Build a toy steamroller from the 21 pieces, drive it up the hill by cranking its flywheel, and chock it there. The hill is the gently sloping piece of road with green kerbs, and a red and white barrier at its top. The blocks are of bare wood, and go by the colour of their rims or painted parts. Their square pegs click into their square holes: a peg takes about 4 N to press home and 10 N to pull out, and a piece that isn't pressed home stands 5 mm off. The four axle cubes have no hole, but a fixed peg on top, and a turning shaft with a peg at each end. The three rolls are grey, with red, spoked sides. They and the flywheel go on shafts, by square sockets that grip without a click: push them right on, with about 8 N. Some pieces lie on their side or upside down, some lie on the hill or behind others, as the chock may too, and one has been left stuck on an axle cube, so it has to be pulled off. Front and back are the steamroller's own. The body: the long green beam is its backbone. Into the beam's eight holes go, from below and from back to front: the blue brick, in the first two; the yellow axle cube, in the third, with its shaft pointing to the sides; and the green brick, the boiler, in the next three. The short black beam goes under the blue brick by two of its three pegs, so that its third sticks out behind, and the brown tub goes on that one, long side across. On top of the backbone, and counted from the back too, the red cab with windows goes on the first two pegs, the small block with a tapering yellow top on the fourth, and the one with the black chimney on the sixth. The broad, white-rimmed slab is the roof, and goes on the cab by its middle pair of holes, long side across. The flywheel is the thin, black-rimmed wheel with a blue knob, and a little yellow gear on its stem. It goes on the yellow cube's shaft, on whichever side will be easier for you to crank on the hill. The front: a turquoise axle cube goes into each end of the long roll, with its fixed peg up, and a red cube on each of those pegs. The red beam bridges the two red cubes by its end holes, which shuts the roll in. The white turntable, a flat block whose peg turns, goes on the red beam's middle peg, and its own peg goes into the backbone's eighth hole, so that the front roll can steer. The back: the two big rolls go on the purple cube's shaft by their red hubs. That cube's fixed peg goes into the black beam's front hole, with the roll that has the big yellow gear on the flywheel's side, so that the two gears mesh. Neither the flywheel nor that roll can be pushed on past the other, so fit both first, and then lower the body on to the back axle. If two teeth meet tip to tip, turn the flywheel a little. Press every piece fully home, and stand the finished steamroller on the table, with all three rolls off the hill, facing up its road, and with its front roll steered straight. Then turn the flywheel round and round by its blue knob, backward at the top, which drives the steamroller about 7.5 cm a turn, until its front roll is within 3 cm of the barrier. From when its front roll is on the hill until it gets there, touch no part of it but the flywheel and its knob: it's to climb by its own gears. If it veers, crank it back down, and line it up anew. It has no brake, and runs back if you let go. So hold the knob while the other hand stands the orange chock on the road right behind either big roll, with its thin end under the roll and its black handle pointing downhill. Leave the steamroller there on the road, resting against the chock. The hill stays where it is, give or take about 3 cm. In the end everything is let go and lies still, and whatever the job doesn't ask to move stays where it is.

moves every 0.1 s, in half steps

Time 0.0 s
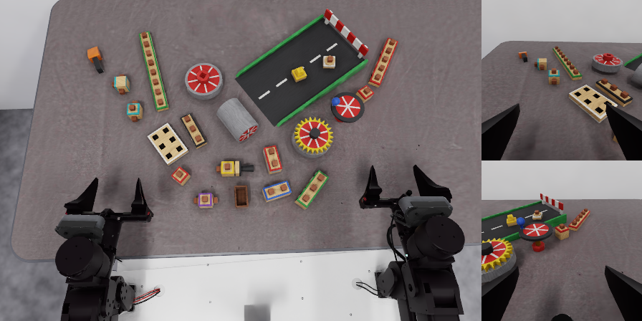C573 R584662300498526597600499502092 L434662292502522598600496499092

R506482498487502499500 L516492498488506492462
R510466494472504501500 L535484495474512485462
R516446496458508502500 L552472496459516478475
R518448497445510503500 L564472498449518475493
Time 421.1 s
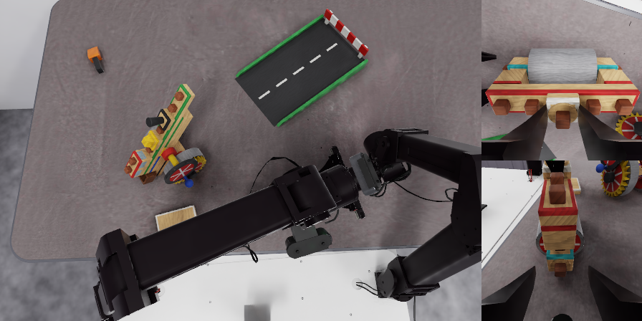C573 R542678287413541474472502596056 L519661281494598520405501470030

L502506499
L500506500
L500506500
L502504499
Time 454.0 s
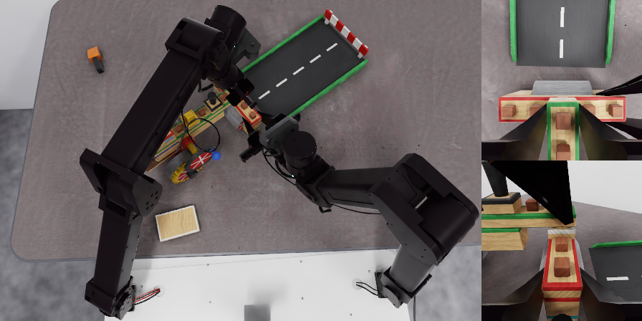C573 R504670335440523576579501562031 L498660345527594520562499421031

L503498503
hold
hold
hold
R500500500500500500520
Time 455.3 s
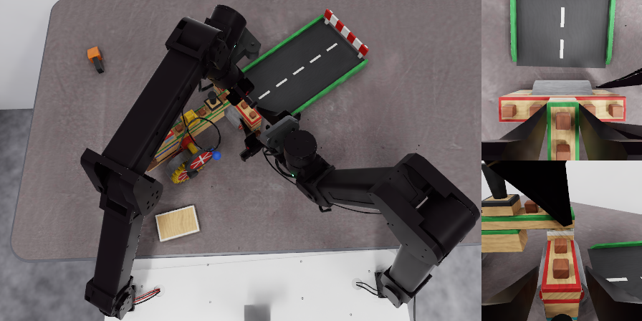C573 R504669335440523577579501561050 L498660345527594520562499421031

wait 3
L501500502502500499515
L500498500500500500515
L500498500500500500513
L496504495
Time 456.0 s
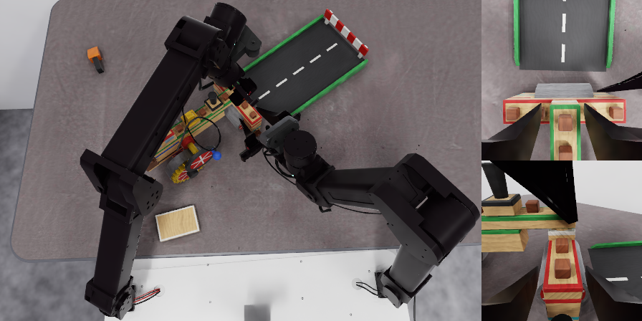C573 R504669335440523577579501561050 L499659346528594522562500421045

L495508493
L498506494
L498502496
hold
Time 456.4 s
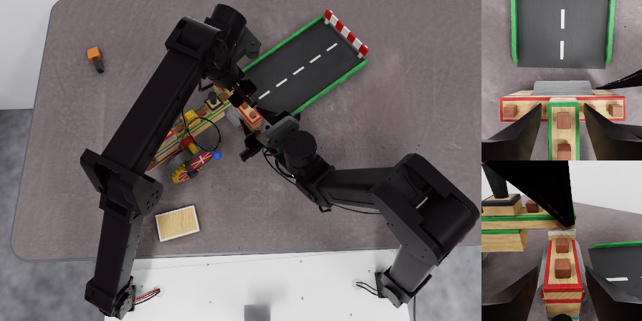C573 R504669335440523577579501561050 L499659345527594521562500421045

hold
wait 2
L489472489
L480442478
L468406459502500499540
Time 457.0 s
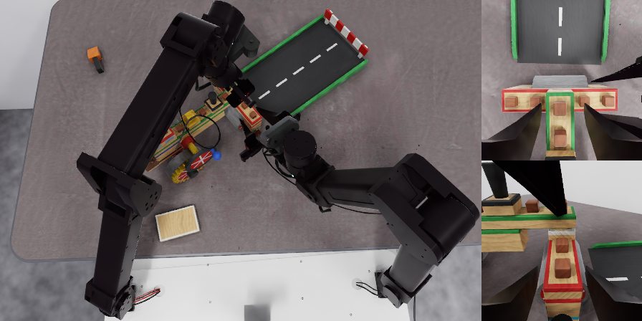C573 R504669335440523577579501561050 L497654342527594520562499421052

L460388445502500499540
L458400422497502503527
L460424406492506507508
L467474392488512518500
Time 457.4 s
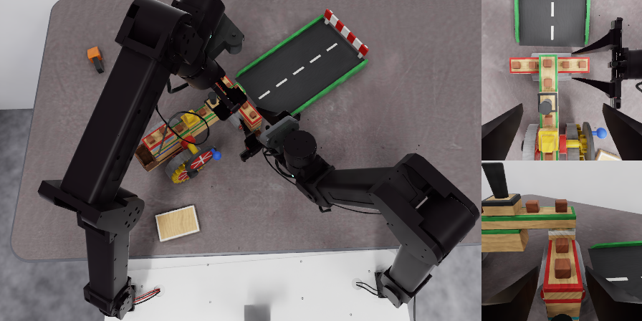C573 R504669335440523577579501561050 L489636328525595518561499421085

L476510387485516526500
R517492478 L477534391486520529500
R534484456 L471538395488520529500
R528458430496500500486 L464538400490520528500
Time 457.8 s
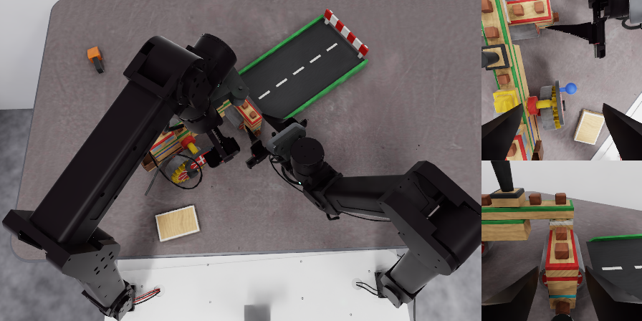C573 R509668329440525576579501561047 L484643306509600504551499414085

R514440417491500499486 L461538404492520527500
R504438410485500495492 L453540407492520527500
R505450412479504491500 L448540409492520527500
R508460413476506488500 L442542411493520526500
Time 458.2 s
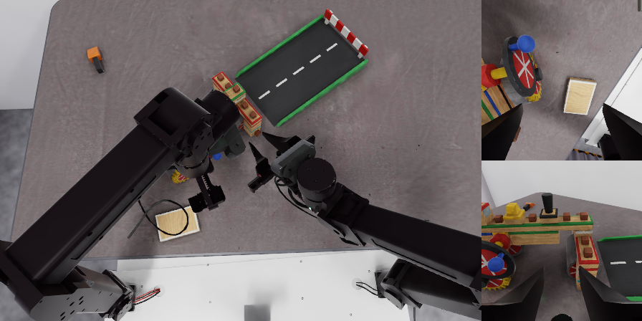C573 R508655312439531573578504563037 L476651287491599495540499408085

R508466415477506486500 L439546415493520526500
R479482427477506481500 L439556423495520524500
R452496440478508477500 L440568432496520521500
R468506468486508482500 L463542463499512513500
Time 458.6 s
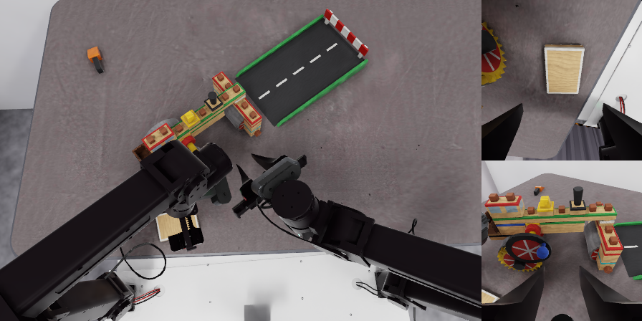C573 R501650298444546569578504562037 L465662272476597491529499404085

R498510490494506491500 L487512490502506504500
R513504506498506496500 L497496503
R506498504 L496496500
R504494505 L496496500
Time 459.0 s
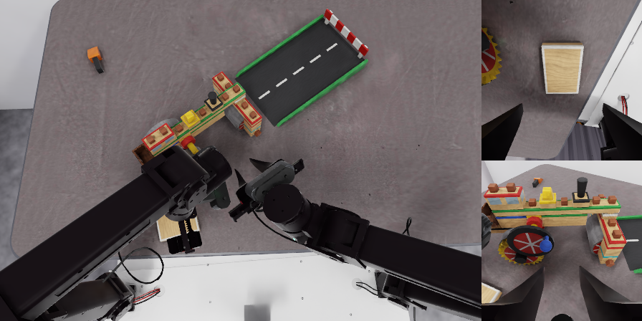C573 R501652297446549569579502561037 L465663272475597492528500404085

R503496503 L496496500
R503496503 L496498500
R503496501 L496498500
R503496501
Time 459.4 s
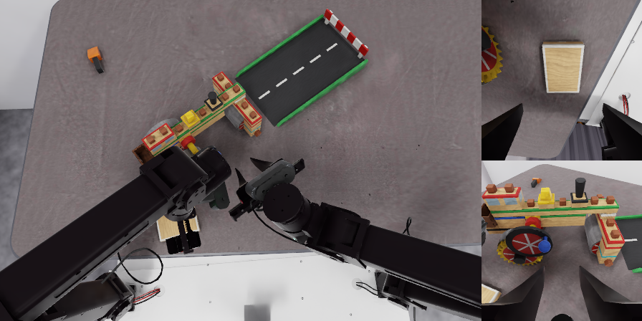C573 R501651297447549569580502560037 L464663272475597493527500404085

hold
hold
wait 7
R519494499
R539486495
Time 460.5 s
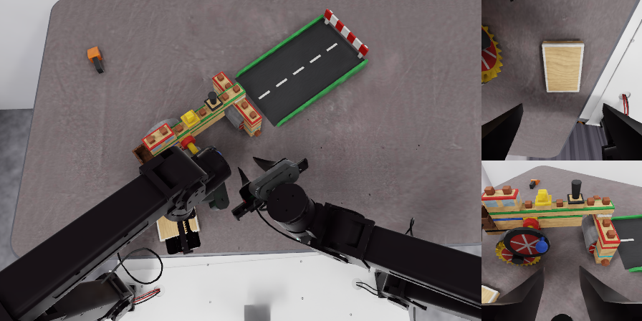C573 R504650298447548570581503559037 L464663272475597493527500404085

R551484492 L499520498
R549486489 L497538497
R533494491 L500532500
R523498493 L503530503
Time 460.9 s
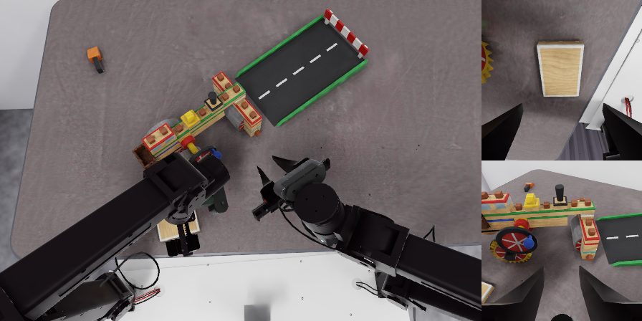C573 R513646297447547571581503558037 L463668271474596492527500404085

R519500492 L502534504
R519496492 L501534502
R510498494 L502520504
R502504495 L502516504504500498500
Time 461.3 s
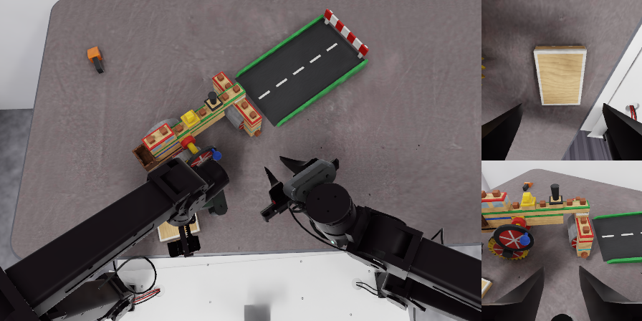C573 R516645296447548570581503558037 L463673271475596493527500404085

R498506496 L502518504
R497504497 L502518504
R497502497 L503516503
R497502497 L503516501
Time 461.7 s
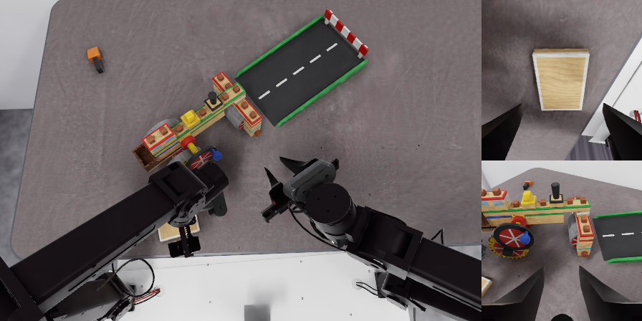C573 R516646296447548570581503559037 L462676271475596494527501404085

R497502497 L501518502
L502514504
L503508503
L503504503
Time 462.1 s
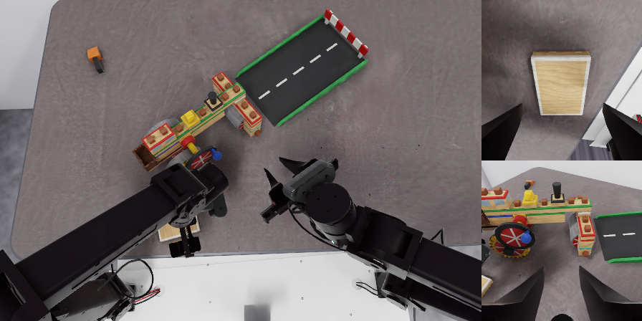C573 R516646296447548569580503560037 L462678271475597494527501404085

hold
hold
L499518503
L495530504
L498528505500498500500
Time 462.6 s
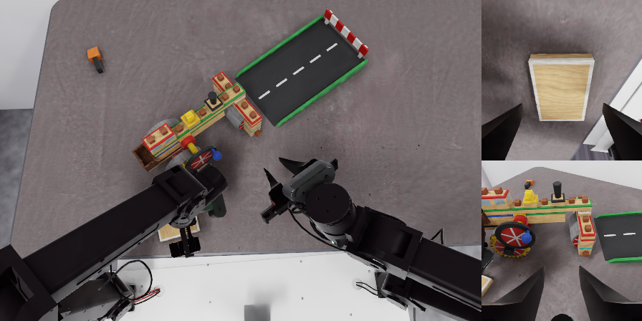C573 R516646296447548569580503560037 L462681271474596493527501404085

L500524504
L499522503
L498520501
L500516500
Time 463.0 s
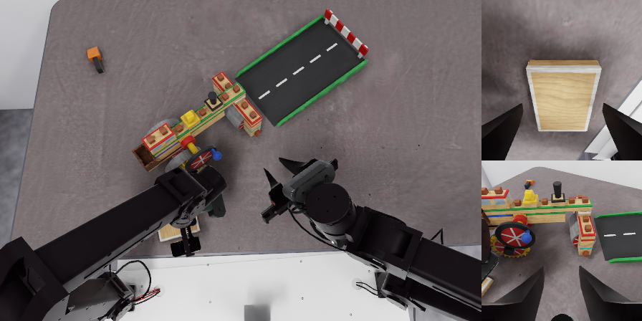C573 R516646296447548569580503560037 L461685271475596493528501404085

L498516501
L499510503
L501510502
L500514500
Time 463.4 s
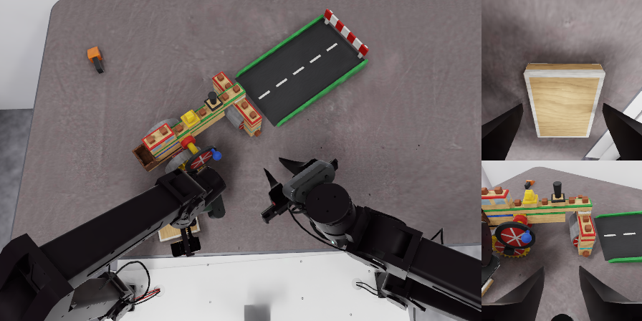C573 R516646296447548569580503560037 L461688271475597493528501404085

L500510500
L501504502
L501500502500500500460
L501500502500500500460
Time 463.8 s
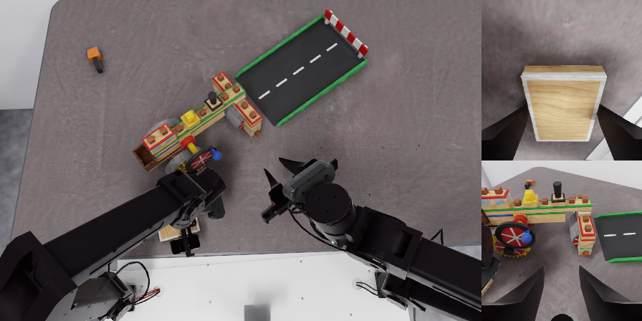C573 R516646296447548569580503560037 L461689271475596493528501404067

L500500500500500500460
L501500502500500500460
L501500502500500500460
L500500500500500500460
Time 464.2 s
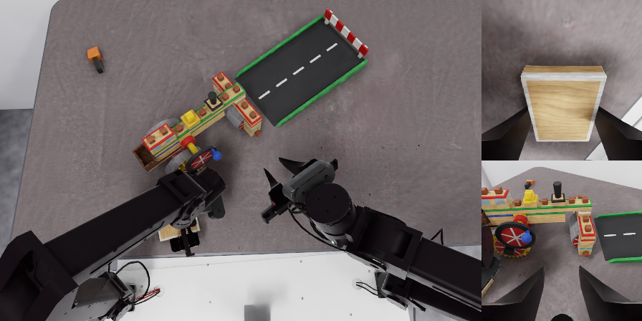C573 R516646296447548569580503560037 L461689271474596493528501404063

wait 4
L501468502
L503436503
L500406506499512498490
L492394507497522497490
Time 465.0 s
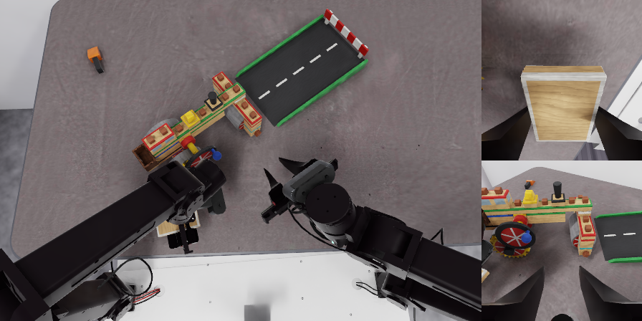C573 R516646296447548569580503560037 L462676273477597496524501403063

L487394510497534497490
L482400514497542497490
R477504501 L479406513497550497490
R453508502499502498500 L477408513497552497490
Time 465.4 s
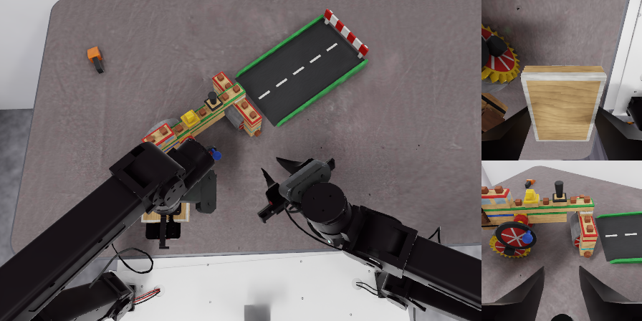C573 R514646296447549569580503560037 L460659276480598501503501400063

R427516501498502496500 L480414519497556499490
R417520503498504496500 L483420526500556500490
R422526504498504496500 L489432543501558502490
R431528504499506498500 L493442557499558503490
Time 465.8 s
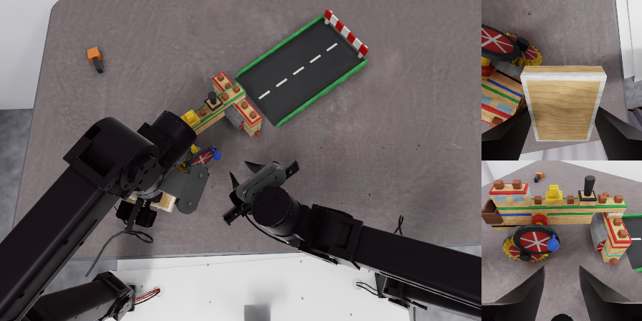C573 R497652295448552568579500561037 L457642285483598510466503406063

R454524514 L497458572500556504490
R473522524 L498468581500554506490
R490510519 L497480590501554508490
R497502510 L497488594503552507490
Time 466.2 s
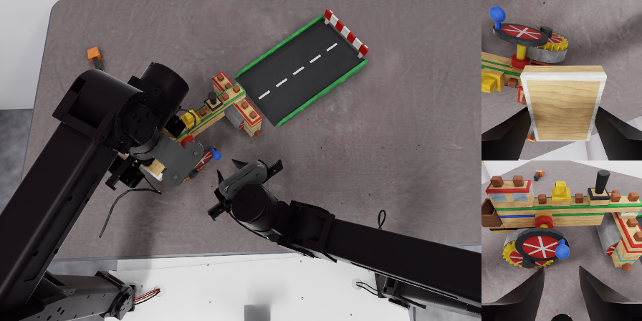C573 R492656298449552569580500559037 L457636301484597516438502422063

R500498504 L493506585503546507490
L492520577503542507490
L497534545500526504490
L500544517501512502490
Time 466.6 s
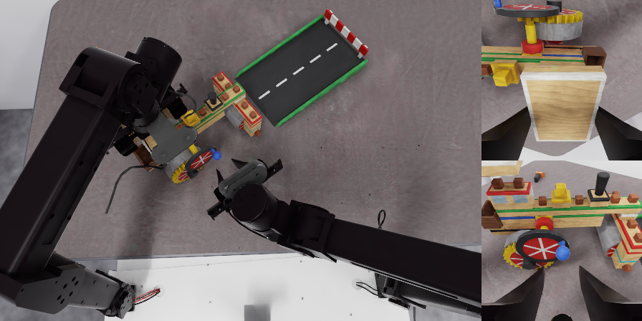C573 R492655298449552569580501559037 L455641313484597520423501436063

L503530501
L503510503
L503498501
hold
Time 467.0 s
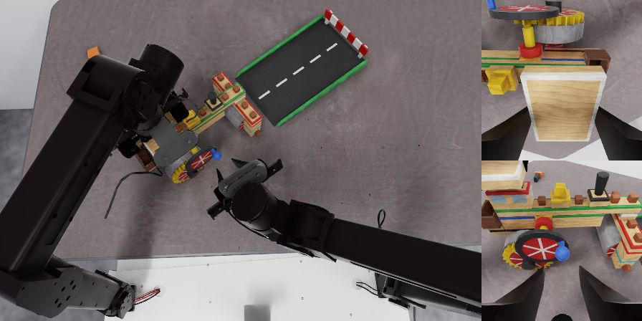C573 R492655298449552569581500559037 L455643313484597521423501437063

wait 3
L502506499
L501512502499502498490
L501512502
L502506504
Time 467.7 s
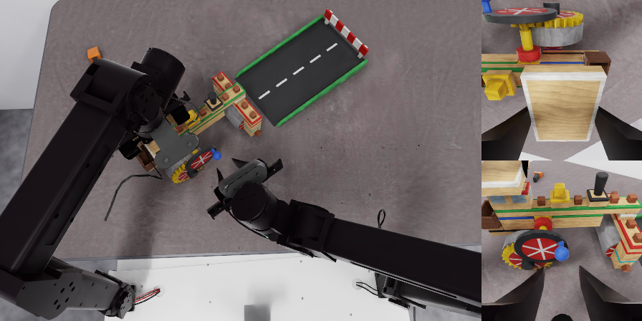C573 R492655298449552569581500559037 L455645313484597521422500438063

L503504501
L503506501
L503508501
L502506499
